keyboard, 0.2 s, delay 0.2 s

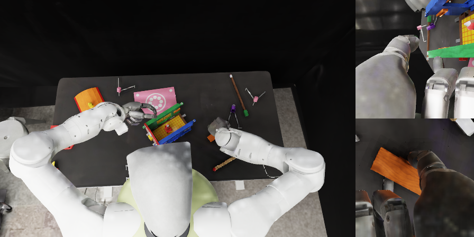R 222 1200 345, 33 93 13, 43 -3 -90, 37, tips -43 -69 201, -40 -115 200, -20 -74 103, 1 -77 96, 20 -84 87. L -92 1031 379, 91 32 -25, -9 76 64, 34, tips -47 71 200, -44 114 200, -20 74 102, 0 76 96, 18 82 86. Camera 1217, 1 94 33, 100 -1 0

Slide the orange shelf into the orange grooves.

R> x37 thumb 1 -3 -1 index 1 3 -1 L> z2
